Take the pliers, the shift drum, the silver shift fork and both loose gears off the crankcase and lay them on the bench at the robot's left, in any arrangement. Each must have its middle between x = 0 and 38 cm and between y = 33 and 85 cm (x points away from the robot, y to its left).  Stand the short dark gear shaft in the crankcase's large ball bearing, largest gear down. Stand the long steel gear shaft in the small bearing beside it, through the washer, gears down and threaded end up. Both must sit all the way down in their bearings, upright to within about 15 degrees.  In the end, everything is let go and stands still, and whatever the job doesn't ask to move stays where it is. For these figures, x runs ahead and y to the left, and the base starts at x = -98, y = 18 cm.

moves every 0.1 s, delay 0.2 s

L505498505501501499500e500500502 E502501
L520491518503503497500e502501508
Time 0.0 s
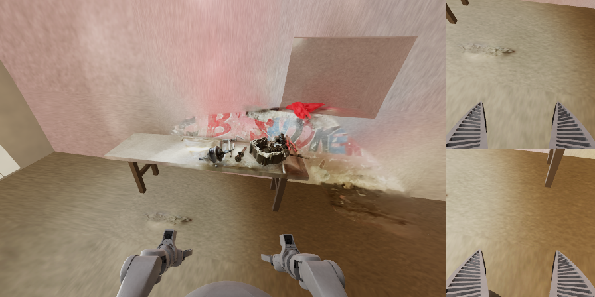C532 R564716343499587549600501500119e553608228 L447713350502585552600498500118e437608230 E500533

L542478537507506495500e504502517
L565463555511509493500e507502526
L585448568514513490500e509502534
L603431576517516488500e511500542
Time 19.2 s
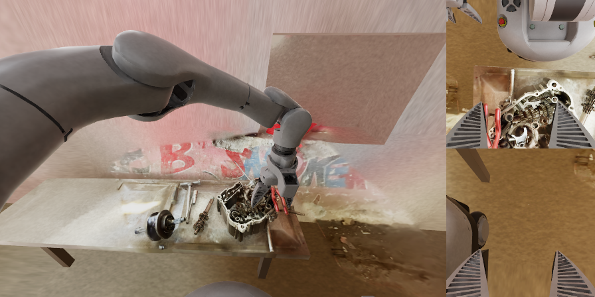C533 R608717276500599515600499500119e579601200 L541631348498600500400498499119e476508312 E500533

B521494498
B521494498
B522494498
B522494498
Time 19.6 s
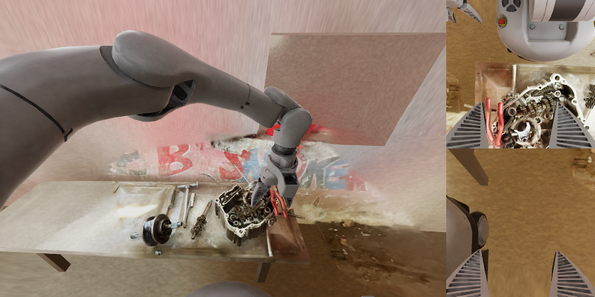C533 R609711281500599515600499500119e582595205 L542625352498600500400498499119e478501317 E500533

B522493498
B522493498
B521493497
B521494497
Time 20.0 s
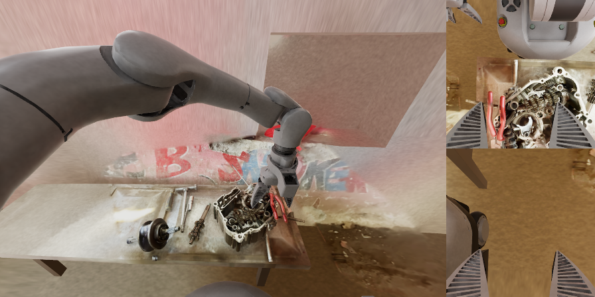C533 R611713278500599515600499501119e584597201 L543627348498600500400498498119e479503312 E500533

B521494497
B521494498
B522494498
B522494498
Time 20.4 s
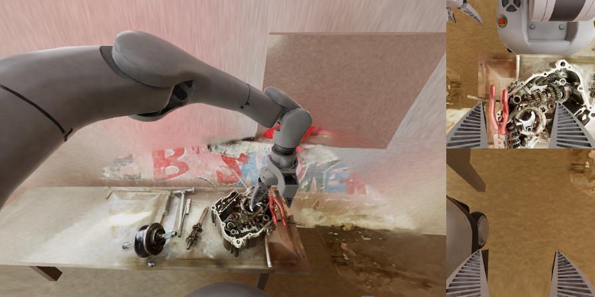C533 R609714276500599515600499500119e581598199 L543628347498600500400498499119e478504312 E500533

B522494498
B522493497
B522493498
B521493498
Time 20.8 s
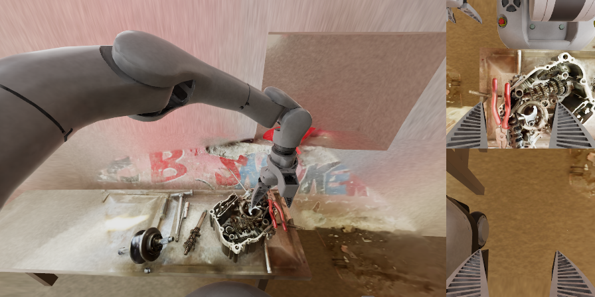C532 R609713277500599515600499500119e581597200 L543627348498600500400498499119e478503313 E500533

B521494498
B521494497
B521494497
B522494498
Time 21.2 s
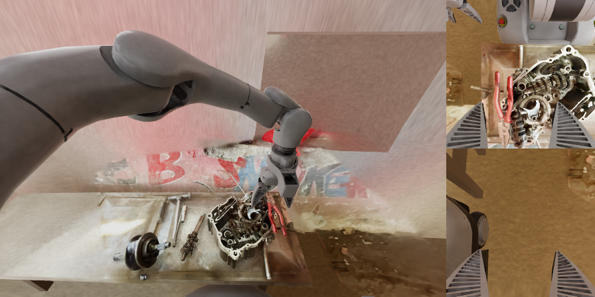C533 R609712274501599515600499500119e581596198 L543626345498600500400498499119e478502310 E500533

B522494498
B522494498
B517495498
B512496499
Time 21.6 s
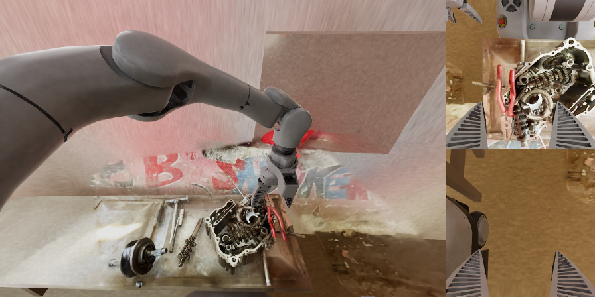C533 R608713274501599515600499499119e580597198 L542627346498600500400498500119e477503311 E500533

B507497499
hold
hold
hold
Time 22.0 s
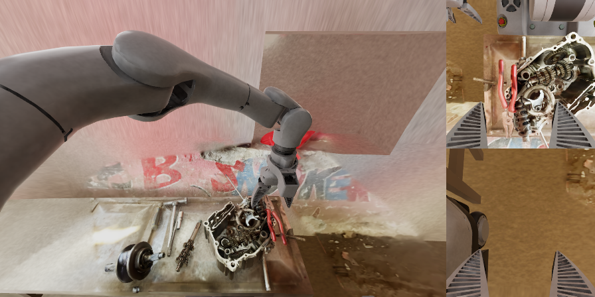C533 R609712276500599515600499501119e581596200 L541626347498600500400498498119e477502311 E500533

hold
L503505501500500500492
L507510502501499500492
L514524503504499500468
L521535505506499500473
L518541503504500500483
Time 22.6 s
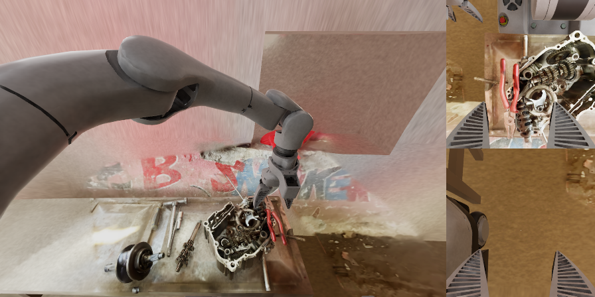C533 R608712276500599515600499501119e581596200 L543629348498600502400498497102e479505311 E500533

L513544502
L506537501
L503530498
L501521498e500520503
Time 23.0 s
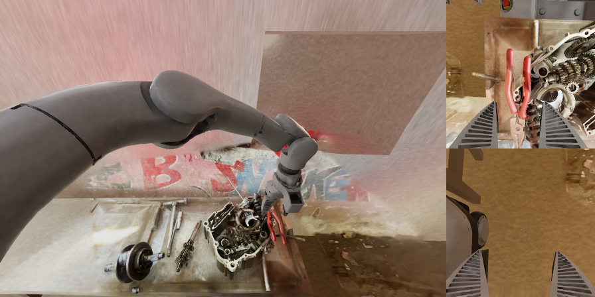C533 R608712276500599515600499501119e581596200 L549644351498600507400498496076e486515309 E500533

L501515498e497516504
L499509498
L499504499
hold
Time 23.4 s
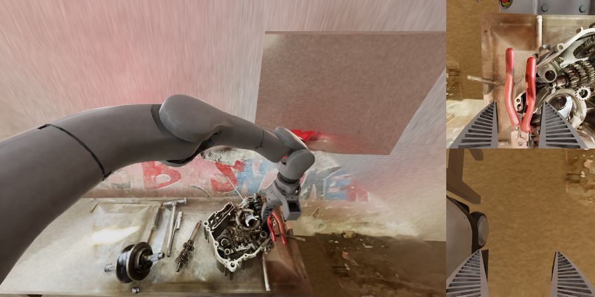C533 R608712276500599515600499501119e581596200 L550652350498600507400498497076e487522310 E500533

hold
L499500501501500500463
L499500501501500500463
L500500501500500500483
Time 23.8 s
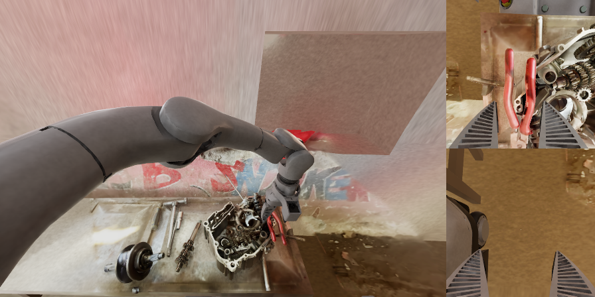C533 R608712276500599515600499501119e581596200 L549652350498600507400498497067e487523310 E500533

L500500502500500500488
L500500499500500500488
L500500498500500500488
hold
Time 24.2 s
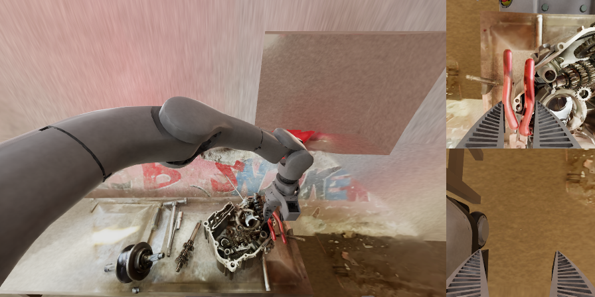C533 R608712276500599515600499501119e581596200 L549652350498600507400498497051e487523310 E500533

hold
hold
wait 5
L500494500
L500487500
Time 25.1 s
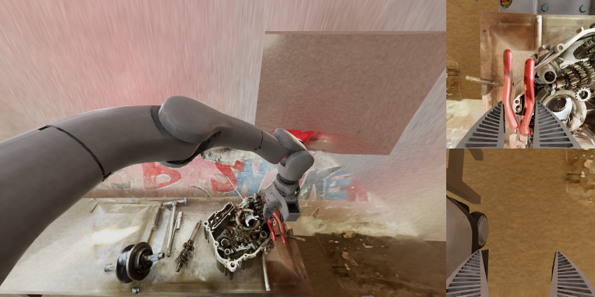C533 R608712276500599515600500501119e581596200 L549652350498600507400498497051e487522310 E500533

L498474500
L496464501
L469470500
L444481498
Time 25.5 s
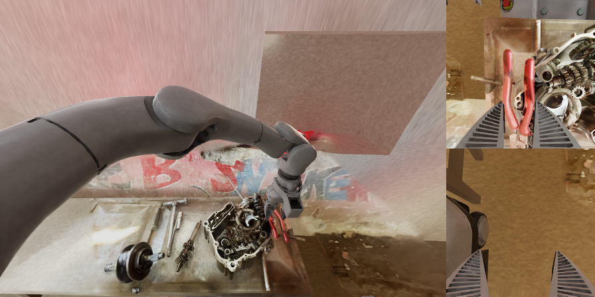C533 R608712276500599515600500501119e581596200 L549645349498600507400498497051e483517311 E500533

L428490499500498501490
L427495499
L426499498e436480505
L428499497501498500490e435485501
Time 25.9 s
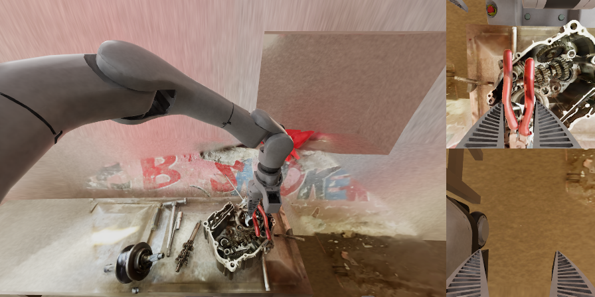C533 R608712276500599515600499501119e581596200 L528639347497600506400498497051e465504315 E500533

L427500496
L428499496
L430498495500498499490
L431498493
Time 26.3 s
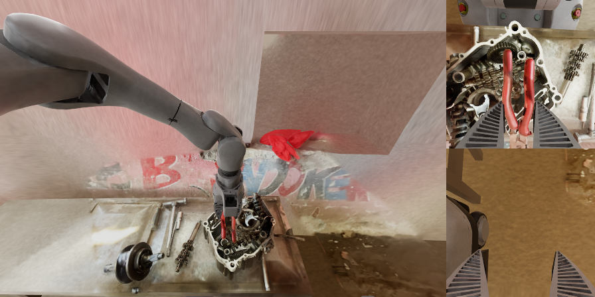C533 R608712276500599515600499501119e581596200 L498640345497600507400497495051e441497315 E500533

L431498494e439499477
L431498494e439504472
L429501491499498500490
L431500492
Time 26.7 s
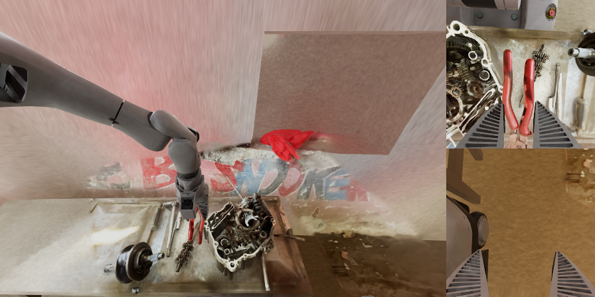C533 R608712276500599515600499501119e581596200 L470640344497600508400497494051e419495307 E500533

L432498494500498499490
L432498494e453512456
L432498496e456517454
L431500493
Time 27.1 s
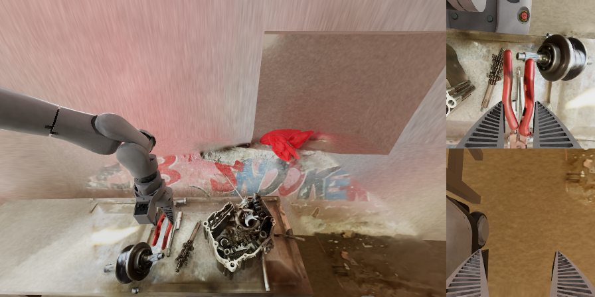C533 R608712276500599515600499501119e581596200 L440641340496600507400497492051e399497293 E500533

L430501493500498499490
L430500494
L430499494
L431500492500498499490
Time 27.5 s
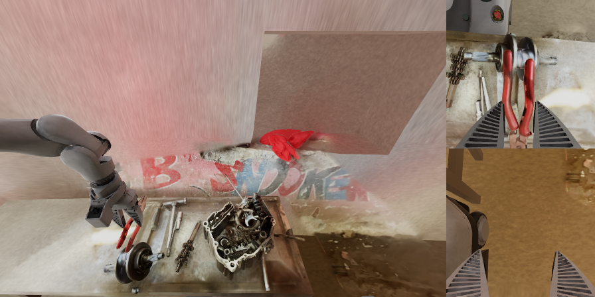C533 R608712276500599515600499501119e581596200 L412641338496600507400497491051e385504276 E500533

L431501491
L431502490499498499490
L431506490
L432512488499497500490
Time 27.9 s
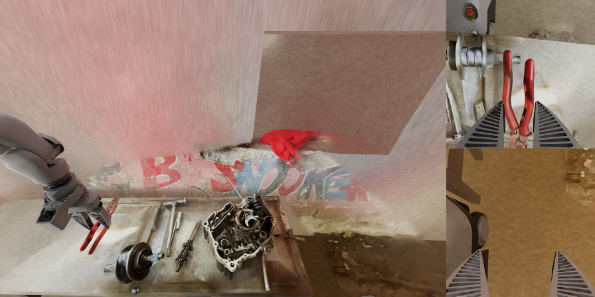C533 R608712276500599515600499501119e581596200 L383642336497600508401498490051e380510266 E500533

L443532487498497500490
L454549491
L471561491
L486567490498501502490
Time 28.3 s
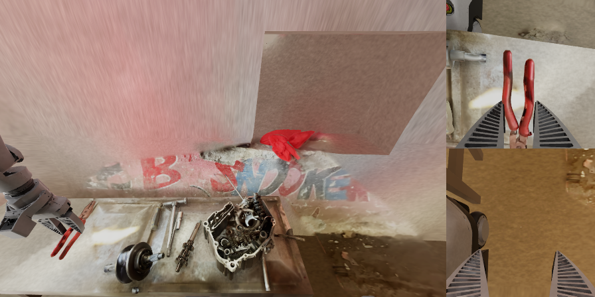C533 R608712276500599515600499501119e581596200 L359649334499600509401500487051e381512269 E500533

L497557491
L497545490497501501490
L498529493
L498520495
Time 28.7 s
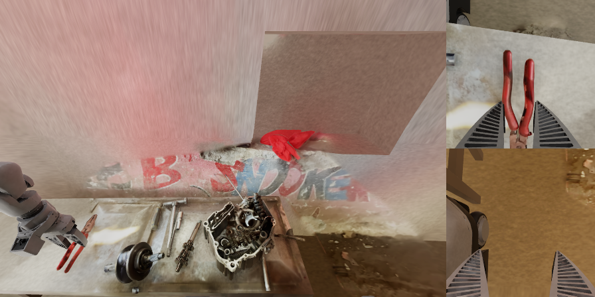C533 R608712276500599515600499501119e581596200 L354671333498600509401499487051e385520282 E500533

L499510497
L499504498
L499501499500500501524
L499501499500500501524
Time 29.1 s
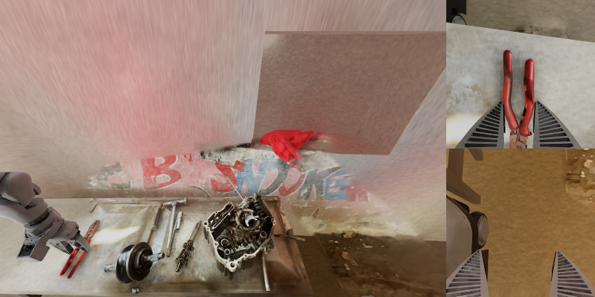C533 R608712276500599515600499501119e581596200 L353678332497600507401498488051e387525287 E500533

L500500499500500500518
hold
hold
hold
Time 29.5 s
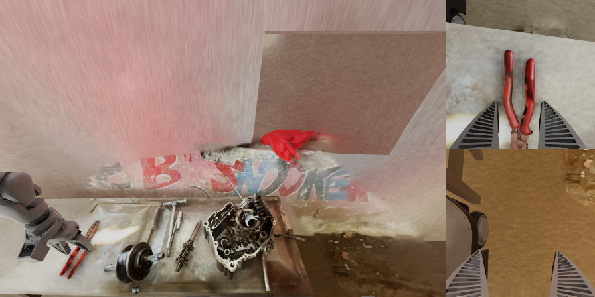C533 R608712276500599515600499501119e581596200 L353678332497600507401498488073e387525287 E500533

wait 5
L500495499
L500489499
L501473497
L502460496
L507444500
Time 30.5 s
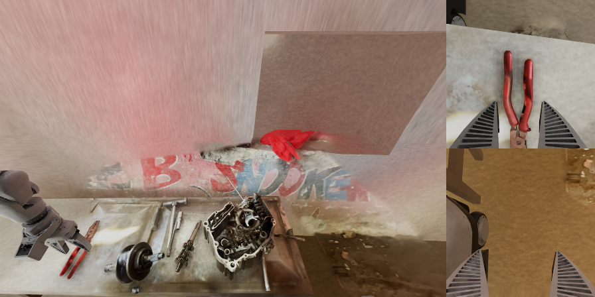C533 R608712276500599515600499501119e581596200 L353675331496600507401497488074e386522284 E500533

L510434502
L529439509502504498500
L546448512502508498500
L560468513502513499500e497494481
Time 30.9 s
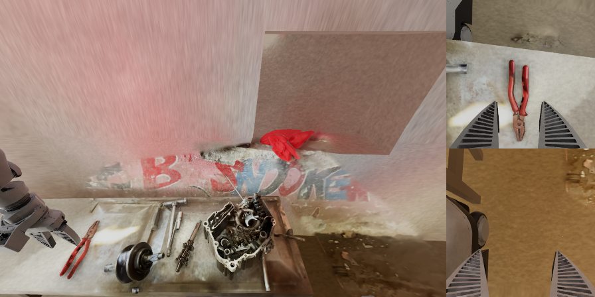C533 R608712276500599515600500501119e581596200 L355654328496600506401497489074e381513270 E500533

L568482517502516499500
L570493513501516499500
L566498511501516500500
L566501509500516500500
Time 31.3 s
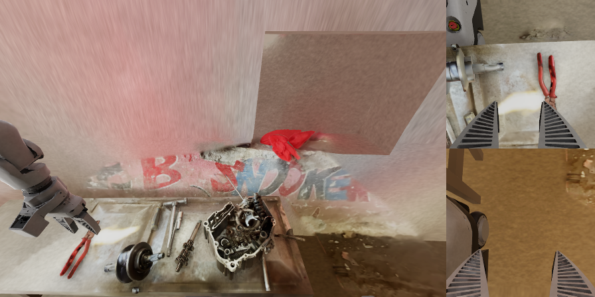C533 R608712276500599515600500501119e581596200 L379643334499600508400498507074e380509264 E500533

L567501509499516500500
L566503507499516500500
L566504506499516501500
L567503506499516501500
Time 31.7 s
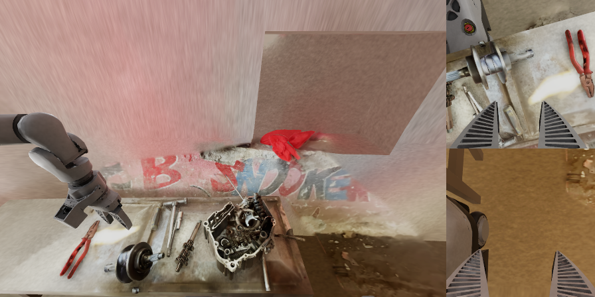C533 R608712276500599515600500501119e581596200 L406642339501600510404499528074e385502275 E500533

L567503506499516500500e530493540
L567504506499516500500e532497539
L567506503499516500500
L567505504499516500500
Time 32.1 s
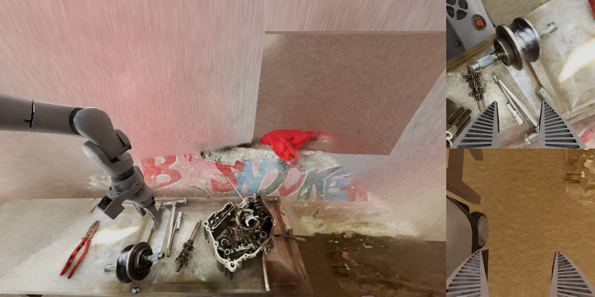C533 R608712276500599515600500501119e581596200 L434641345504599510412498548074e397497291 E500533

L568504505499516501500
L568504507499516501505
L568504507499516500505
L568504506499515500500e549510525
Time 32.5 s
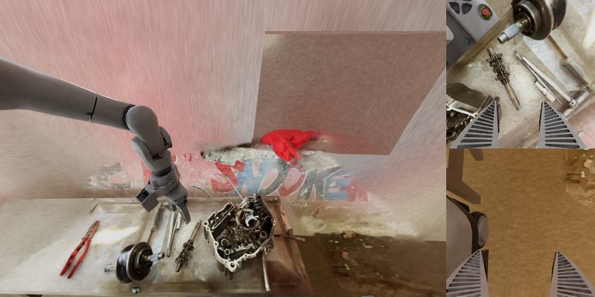C533 R608712276500599515600500501119e581596200 L461641349505599509425498566075e414496305 E500533

L567504505500516501500e550512521
L565506503499516501500
L566504504499516501500
L566506506499516501500
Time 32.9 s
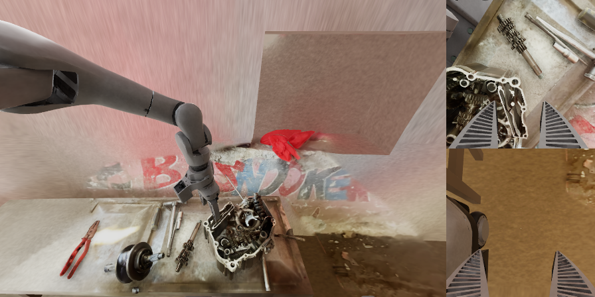C533 R608712276500599515600500501119e581596200 L489641354508599509441498581077e434499314 E500533

L566508505499516501500
L556512502499509501500
L547515500499503500500
L531513499
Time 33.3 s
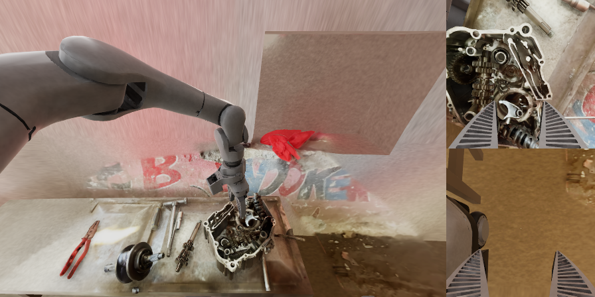C533 R608712276500599515600500501119e581596200 L515643359509599507458498591077e457504317 E500533

L519510498
L508505497
L503503497
L500501497
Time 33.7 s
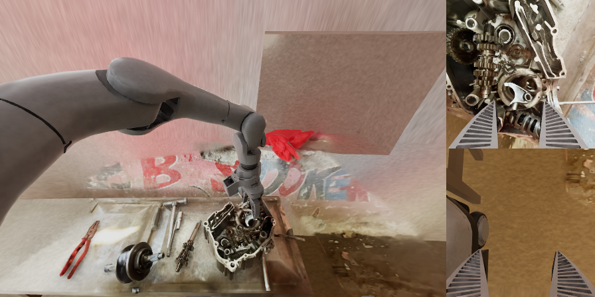C533 R608712276500599515600500501119e581596200 L527647360510599506460498591077e469510316 E500533

L500501497
L499501497
L499501497
L500501498
hold
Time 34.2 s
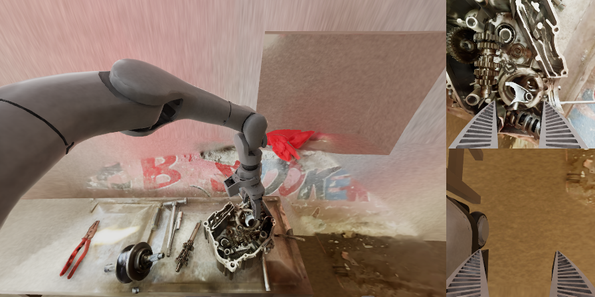C533 R608712276500599515600500501119e581596200 L527647360510599506460498591077e470510316 E500533

hold
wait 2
L500504501
L501508501501500501500
L502519502
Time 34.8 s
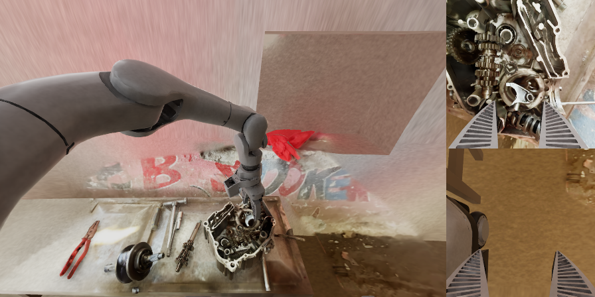C533 R608712276500599515600500501119e581596200 L527647360509599506460498592077e471511316 E500533

L503527502
L504525501
L505519500
L504513501
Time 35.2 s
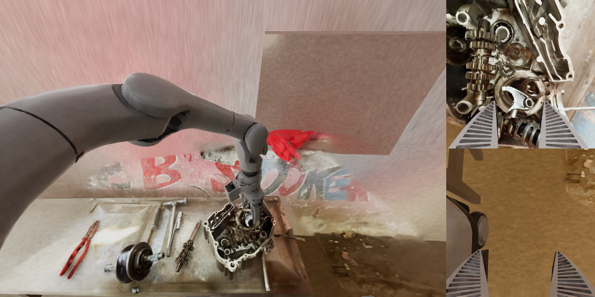C533 R608712276500599515600500501119e581596200 L527655360508599507460497592077e473515316 E500533

L503510501
L503506501
L502503501
L502501501e496502502
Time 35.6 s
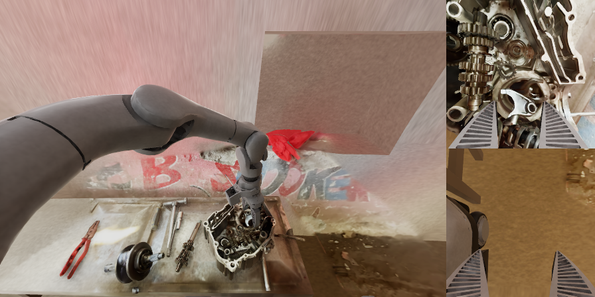C533 R608712276500599515600500501119e581596200 L528660360508599506460497592077e475519316 E500533

L501500502
L498501500500499500473
L498501501500499500473
L500500500500500500488
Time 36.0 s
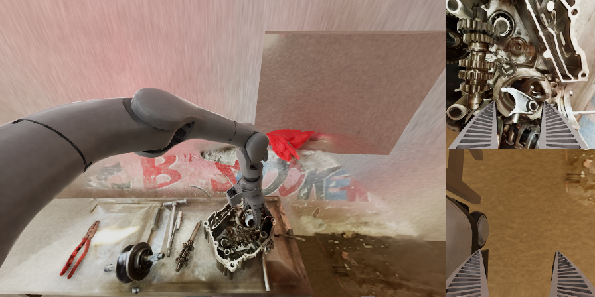C533 R608712276500599515600500501119e581596200 L529660360509599507460497592070e475520316 E500533

L500500500500500500489
L500500500500500500489
L500500500500500500489
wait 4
L499494500
L498488499
L498475500
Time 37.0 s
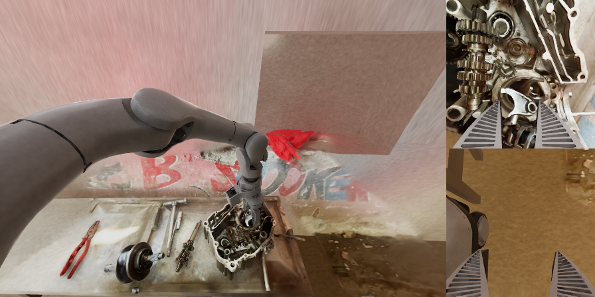C533 R608712276500599515600500501119e581596200 L528660360509599507460497591061e474520316 E500533

L498465500
L479462500501495500490
L460464498501490500490
L440479498500486500490
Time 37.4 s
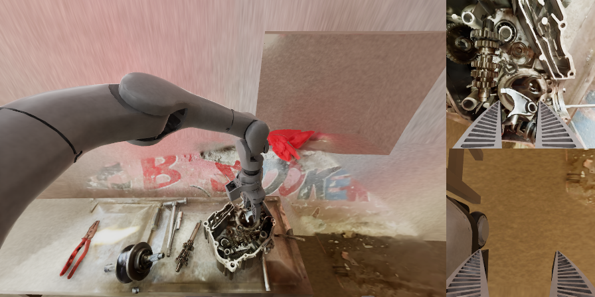C533 R609712276500599515600500501119e581596200 L527650359509599506459498591061e469513317 E500533

L432493498500484500490
L430501497501483499490
L433501496501483498490
L434500495500483498490
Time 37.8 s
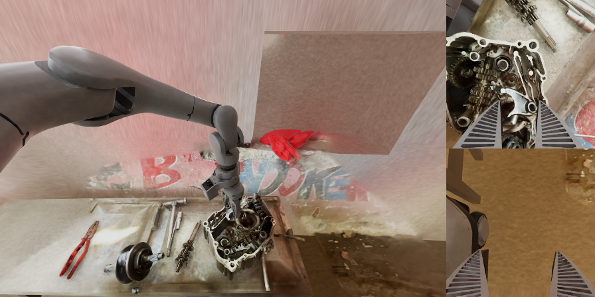C533 R608712276500599515600500501119e581596200 L503644356506600508443497582061e447505318 E500533

L434499495500483499490
L434500496501482499490
L434500496501482498490e440506472
L434500495501482498490e442509467
